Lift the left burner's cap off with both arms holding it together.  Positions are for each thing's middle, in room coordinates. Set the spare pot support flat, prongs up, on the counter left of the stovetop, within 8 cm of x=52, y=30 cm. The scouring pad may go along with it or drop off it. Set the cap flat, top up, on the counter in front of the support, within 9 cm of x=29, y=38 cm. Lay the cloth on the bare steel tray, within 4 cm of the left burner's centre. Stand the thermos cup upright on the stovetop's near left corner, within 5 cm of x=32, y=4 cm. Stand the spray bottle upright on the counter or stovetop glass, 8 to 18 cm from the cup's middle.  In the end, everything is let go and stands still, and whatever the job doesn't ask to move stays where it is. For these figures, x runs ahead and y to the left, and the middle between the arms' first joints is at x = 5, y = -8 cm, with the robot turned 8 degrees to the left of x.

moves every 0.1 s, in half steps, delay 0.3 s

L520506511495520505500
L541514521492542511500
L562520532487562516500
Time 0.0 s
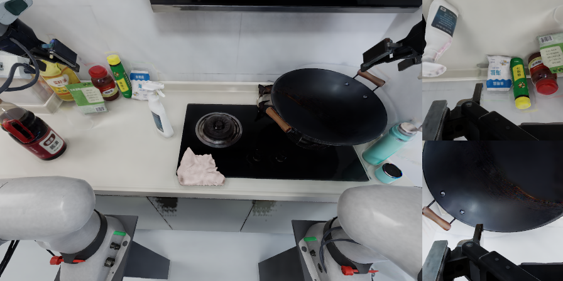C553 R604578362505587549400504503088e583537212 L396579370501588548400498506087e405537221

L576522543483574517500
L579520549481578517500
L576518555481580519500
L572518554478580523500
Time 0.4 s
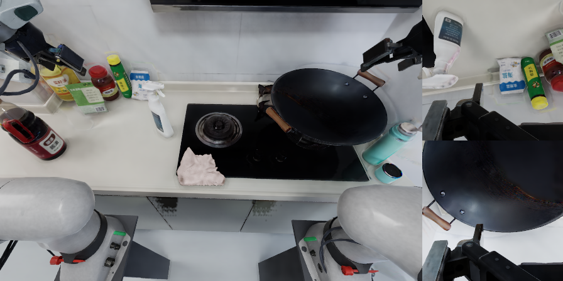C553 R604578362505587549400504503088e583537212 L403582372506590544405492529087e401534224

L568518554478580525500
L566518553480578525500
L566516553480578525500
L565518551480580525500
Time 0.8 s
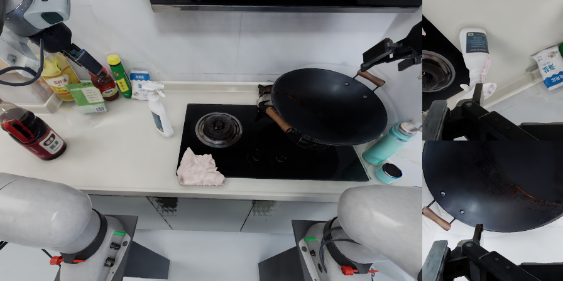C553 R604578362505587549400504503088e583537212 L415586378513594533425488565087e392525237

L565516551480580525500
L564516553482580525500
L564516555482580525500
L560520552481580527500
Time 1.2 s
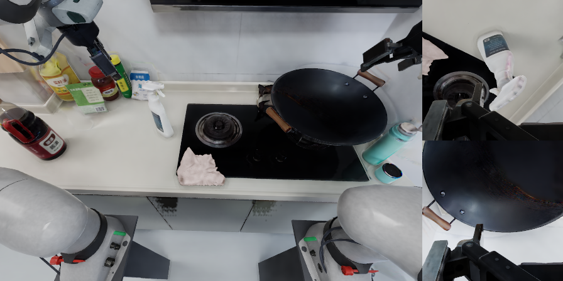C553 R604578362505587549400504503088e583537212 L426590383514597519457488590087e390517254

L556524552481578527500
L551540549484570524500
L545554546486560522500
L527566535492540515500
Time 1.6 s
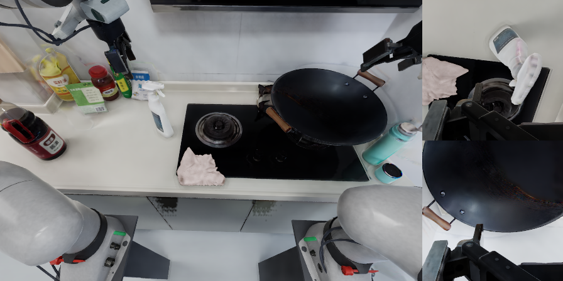C553 R604578362505587549400504503088e583537212 L437593389508599507497493600087e394512271

L512572524494524511500
L501546520499512506500
L498522514501508504500
L496504510502506502500
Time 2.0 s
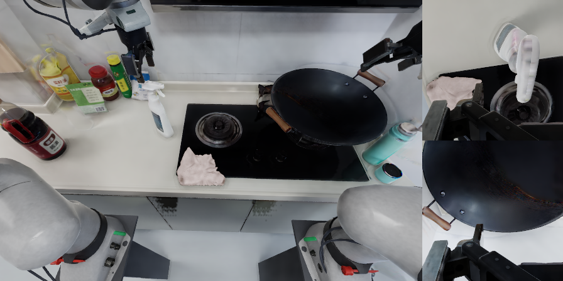C553 R604578362505587549400504503088e583537212 L443604393502600499520500598087e400510283

L497496508504506501500
L497496508504506501500
L497496508504506501500
L497496504
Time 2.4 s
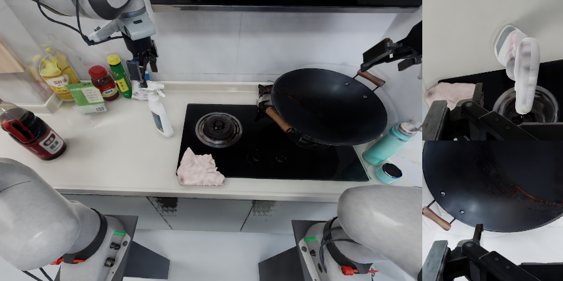C553 R604578362505587549400504503088e583537212 L443607394500600498521501598087e402510286

L500496502
L500496500
L500496498
L498496498
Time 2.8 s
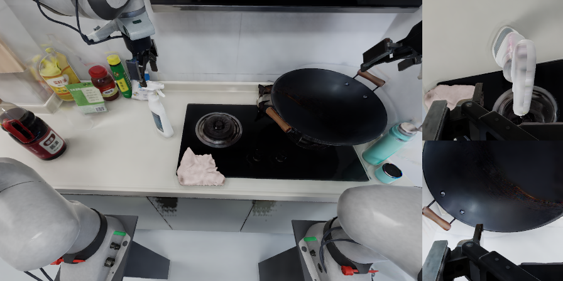C553 R604578362505587549400504503088e583537212 L443607395500600500523500597087e402510286

L498496498
L498496498
hold
hold
hold
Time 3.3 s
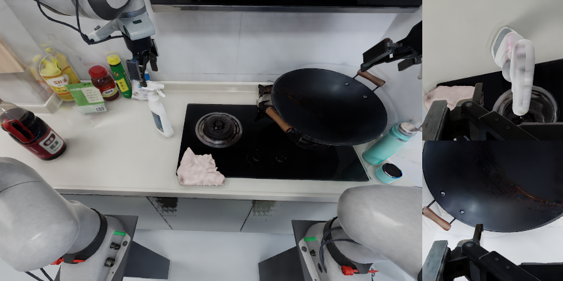C553 R604578362505587549400504503088e583537212 L443607395500600500524500597087e402510286

hold
hold
hold
L499526494498500500486
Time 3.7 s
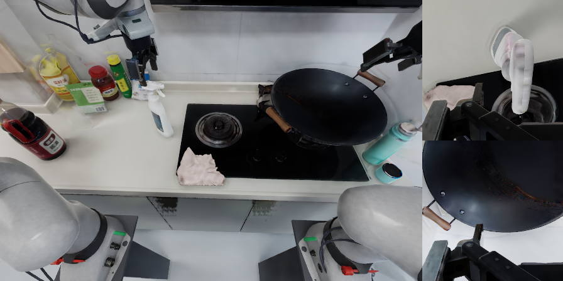C553 R604578362505587549400504503088e583537212 L443606395500600501524499597087e402510286

L499550492498500500486
L501572494500500500487
L502584498
L504578503
L503568509
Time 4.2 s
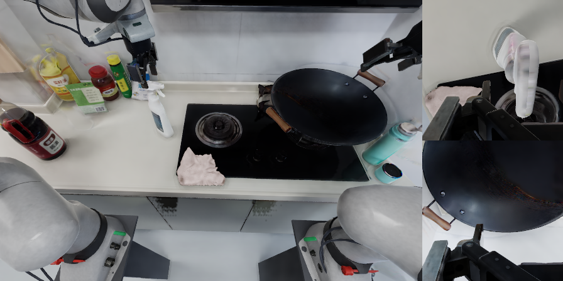C553 R604578362505587549400504503088e583537212 L443610393500600500524500597074e402510286

L502546512
L504528515
L504518515498498500460
L504514515498498500460
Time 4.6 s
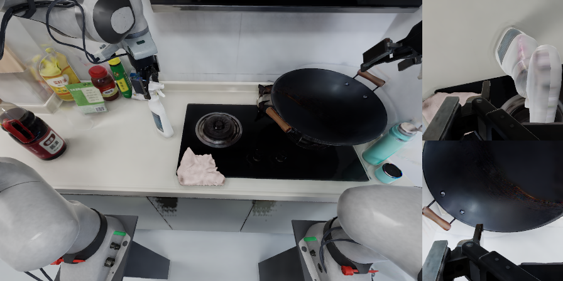C553 R604578362505587549400504503088e583537212 L443619392500600501524499597074e402510287

L504512515498498500460
L504512515498498500460
L504512513498498500460
L504512511498498500466
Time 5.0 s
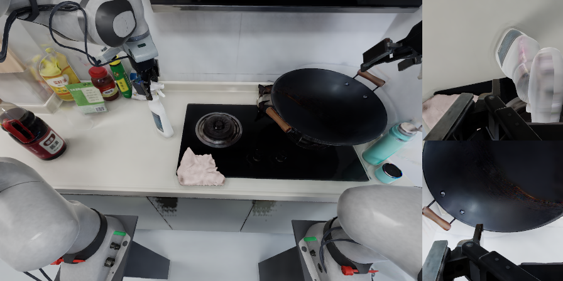C553 R604578362505587549400504503088e583537212 L442620392500600500524500597040e403510288

L504510511498498500466
L505510509498498500467
L503486507
L502462502
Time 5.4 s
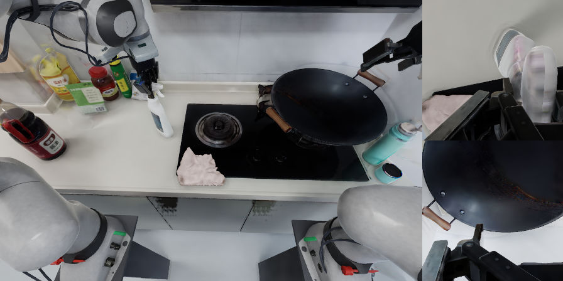C553 R604578362505587549400504503088e583537212 L443620393500600501524499597033e403510288

L502432498
L500400498
L503406496
L503422494
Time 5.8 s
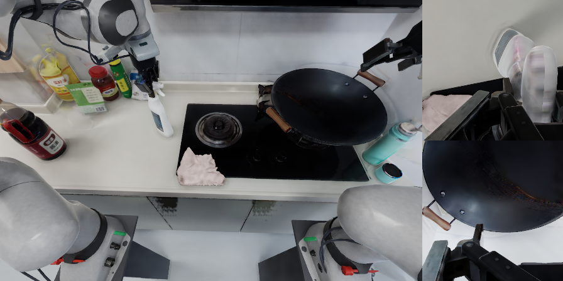C553 R604578362505587549400504503088e583537212 L443619394499600500524500597033e404510289

L502442486
L501456480
L500460478
L501460480
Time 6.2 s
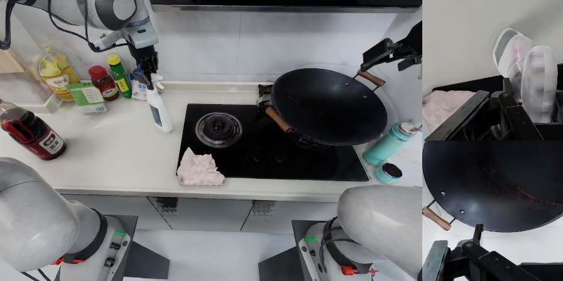C553 R604578362505587549400504503088e583537212 L443613396499600500523501597033e404510289

L501462482
L498468488
L497480493
L496494497
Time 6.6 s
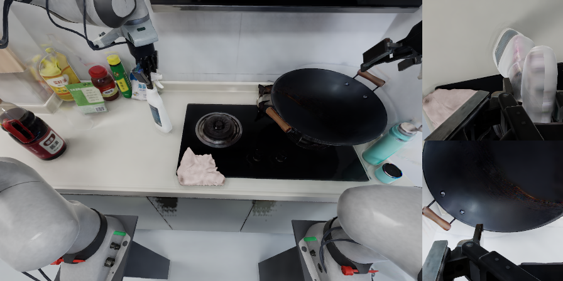C553 R604578362505587549400504503088e583537212 L444610395499600499524501597033e403510288

L496506499
L500512500
L500512500
L502510502
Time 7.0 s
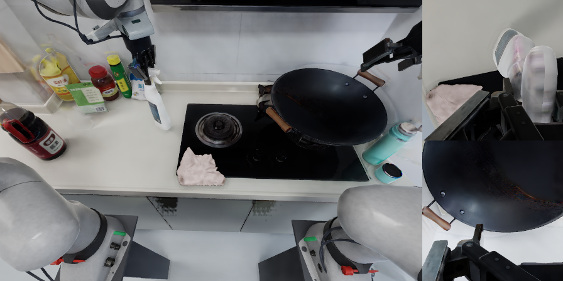C553 R604578362505587549400504503088e583537212 L443606394501600500524500597033e401510285

L501506506
L501504508
L501502508
L501502508
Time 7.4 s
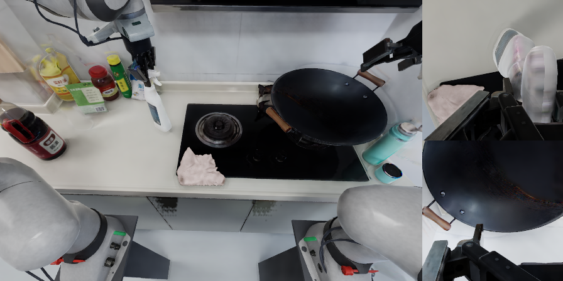C553 R604578362505587549400504503088e583537212 L443607393500600499524501597033e401510285

L501502508
L501502508
L501504506
L501502504
hold
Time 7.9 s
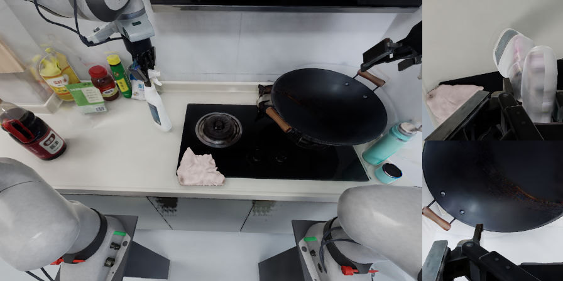C553 R604578362505587549400504503088e583537212 L443607393500600500523500597033e402510285

hold
hold
hold
L469496481500496500490
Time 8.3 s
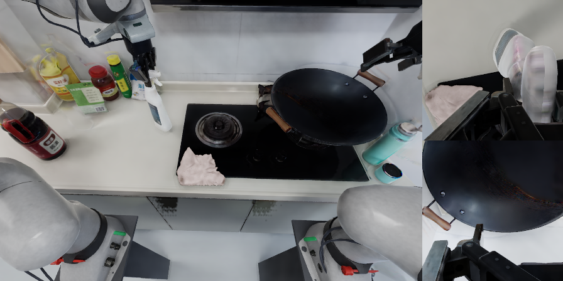C553 R604578362505587549400504503088e583537212 L443608394500600500523500597033e402510285

L439496462500492500490
L401498433500488500490
L373496406500486500490
L359492384502484498490
L357490371502484498490
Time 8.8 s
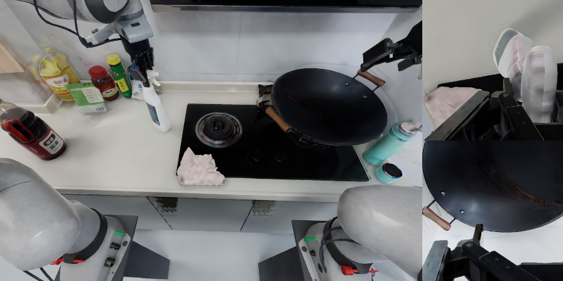C553 R604578362505587549400504503088e583537212 L438609393499600499520501598033e400510282

L362490366503484496490
L370492367503484496490
L373496372503484496490
L376498377503486496490
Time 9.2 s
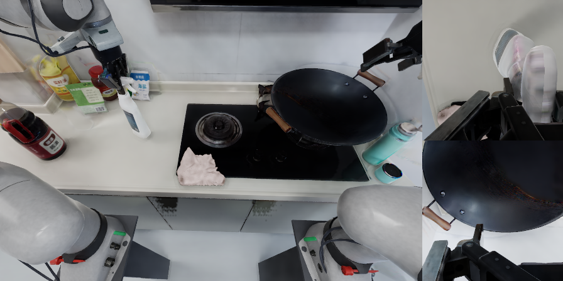C553 R604578362505587549400504503088e583537212 L416608381498600499510501599033e393513268

L379500381503486496490
L381502383503488496490
L383502386503492496490
L384504388503492496490
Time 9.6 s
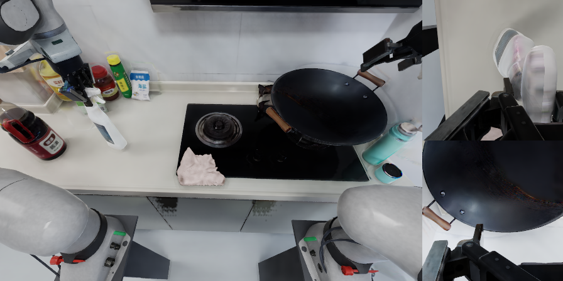C553 R604578362505587549400504503088e583537212 L395607366498600499498501600033e388519249

L388506391503494496490
L391508395503494496490
L422532416503498496490
L451556437
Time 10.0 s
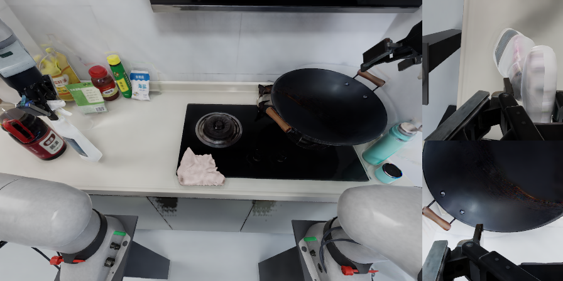C553 R604578362505587549400504503088e583537212 L374607352498600498487501599033e390526235

L488570462503506496490
L509574483505510497490
L519564495504512499490
L518552499504512499490
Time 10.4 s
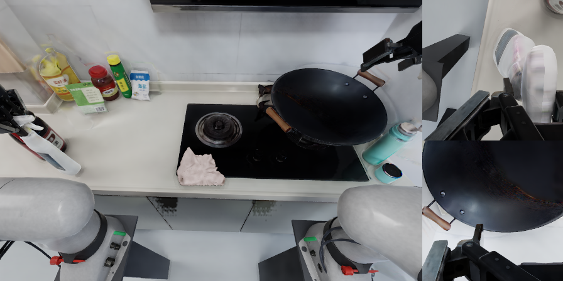C553 R604578362505587549400504503088e583537212 L360612341499600498480502598033e393531228

L514534498504510499490
L510520500504508499490
L508512499502508500490
L506510499502508500490
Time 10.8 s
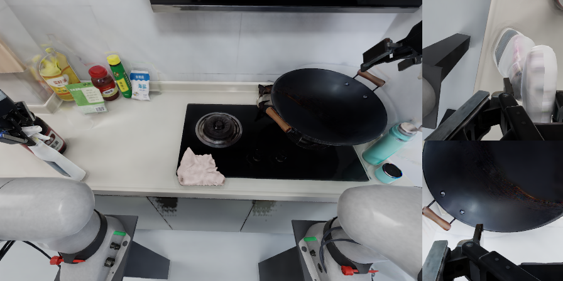C553 R604578362505587549400504503088e583537212 L362619341500600499482501598033e393532227

L508510499502508500540e488514488
L508510499502508500540e488514488
L510508500502508498540
L512506500502508498540
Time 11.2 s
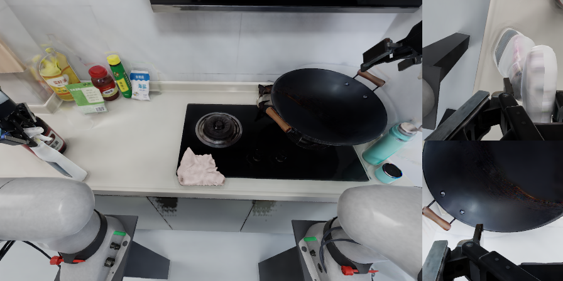C553 R604578362505587549400504503088e583537212 L362620340500600499482501598033e393532227

L514508498502506498533
L514506498502504498520
L512504498502502498508
L506502499
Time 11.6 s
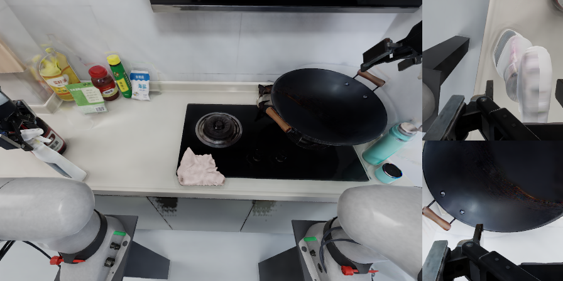C553 R604578362505587549400504503088e583537212 L361620341499600499484501599080e393532227

hold
hold
hold
hold
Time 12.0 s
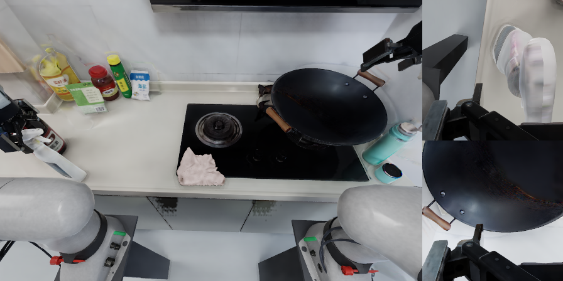C553 R604578362505587549400504503088e583537212 L363621340500600501486499599087e392534225

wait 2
R467514505496496499486 L498472500
R432528507494494499486 L498446500
R391544513488490500486 L506402503
R359554518486488502500 L517368507
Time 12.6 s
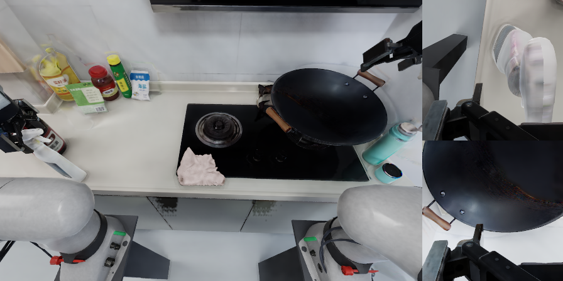C553 R604578362505587549400504503088e584537213 L363621341500600501486499599087e392534225

R347558522486486502500 L560384532496478497500
R344560523483486503500 L597416552496458497500
R346560526485486504500 L627464567492448497500
R348560526483488503500 L636498575488448498500
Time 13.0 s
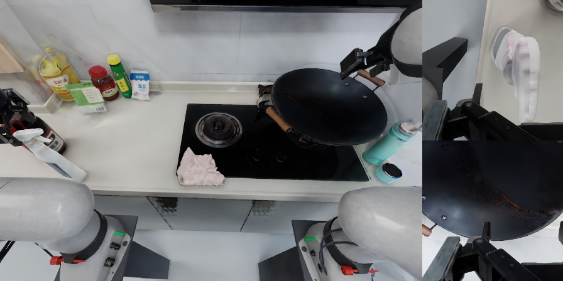C553 R587585363503590544400506496074e586534216 L363607342498600502483498599087e392534225

R348558528483488503500 L633524582486446498486
R345554530483488503500 L629538590486446500486
R343554533483488503500 L627550592484444499487
R343558533481486503500 L625556591484444499500
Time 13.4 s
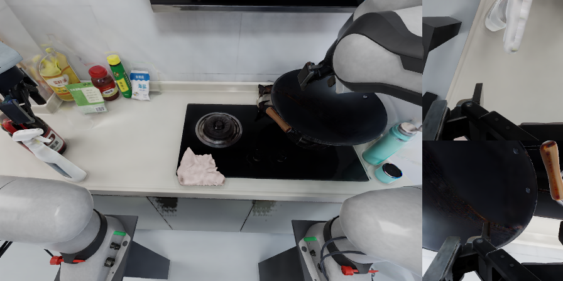C553 R565595365501593537401506487074e588527224 L382602351498600502458497591086e392530230

R349572532481486505500 L625558593486446498500
R353582533479486505500 L625562593486448498500
R365600531481488505500 L627564594486450498500
R374612530483490505500 L629566592488450498500
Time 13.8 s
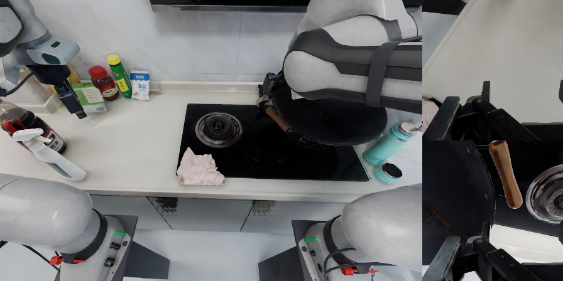C553 R544604368499595530402506479074e586518239 L400609362497600499435499576073e395520245

R390626529485494506500 L631568594488450498500
R404636527487494504500 L633572593488450498500
R426642529489496502500 L633574593486448498500
R442648531492496501500 L633576593487448496500
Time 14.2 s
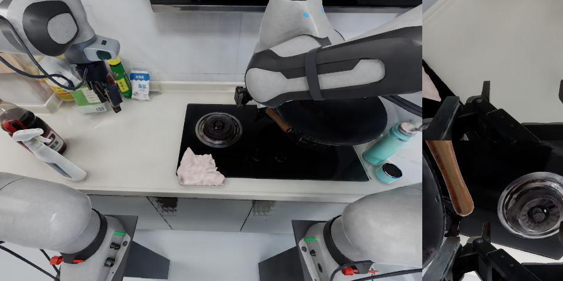C553 R526620371497598522404503472074e581512260 L418616373497600496418499557073e400513263

R454650531492496501500 L635578593487448496500
R458650532492496501500 L635580593488448496500
R463628528493496503500 L637582593488448496500
R465608527493498503500 L639584591488448496500
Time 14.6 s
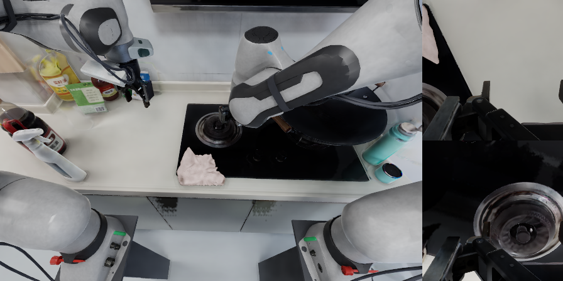C553 R518642372496598517405502468074e575512283 L435624384497600494406500535073e407510282

R478566525 L639588590487448494500
R484530522 L640592586487448494500
R489504518 L639596581487448494500
R492492513 L639600579488450496500
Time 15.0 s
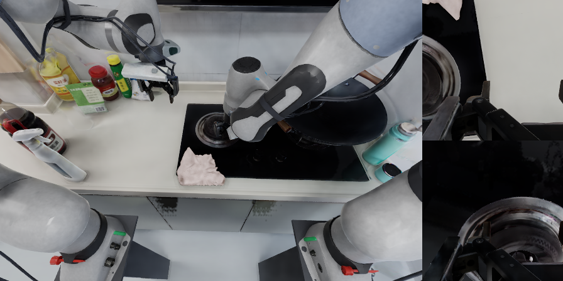C553 R514661374496599512406500466074e573516302 L453632396498600492401499511073e414513301

R494490509 L640604573488456496500
R497492506 L641608569489462494500
R497494504 L637612565491468494500
R498494502 L634614560491470494500
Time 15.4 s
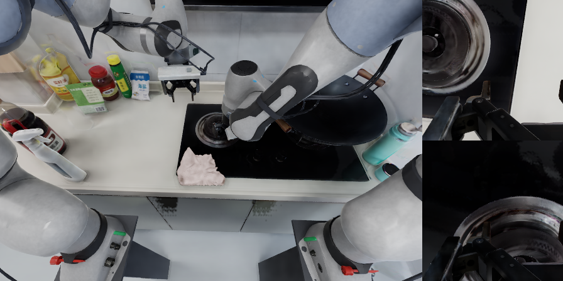C553 R513662375495599512406499466074e572518307 L472641406500600490401499487073e423521317

R500496502 L616606549491474494500
R502496500 L598596542491476494500
R504496501 L564572531491482494500
R504498501 L535552522493486495500
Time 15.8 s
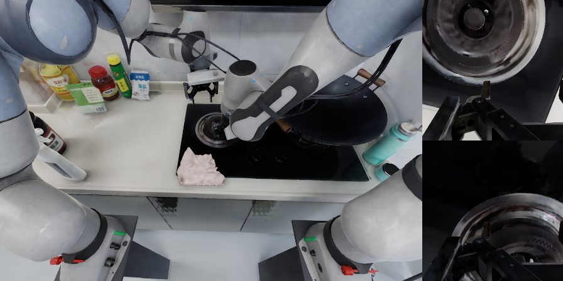C553 R512662376495599513406500466074e572518307 L490653413502599489403499474073e431531329

L516538513492490497500
L507530505492492497500
L506528501492492497500
L507530497490494496500
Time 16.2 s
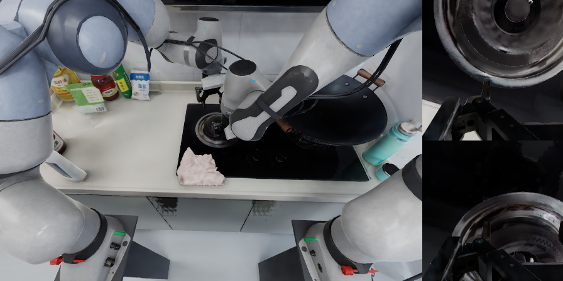C553 R512662376495599513406500467074e572518307 L497658417503599489405499470073e436538335

L504530499492494497500
L504524499494498499500
L504514501
L504504501
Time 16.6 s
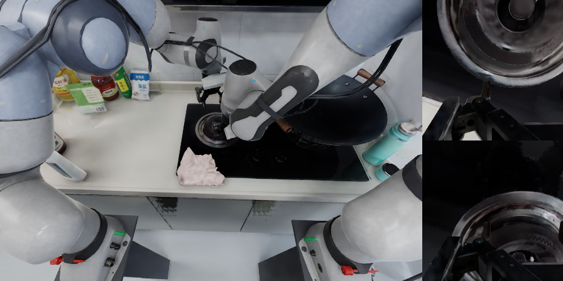C553 R512661376495599514406500466074e572518306 L497660417504599487406500467073e437539336

L502494500
L498492500
L496492497
L494496497
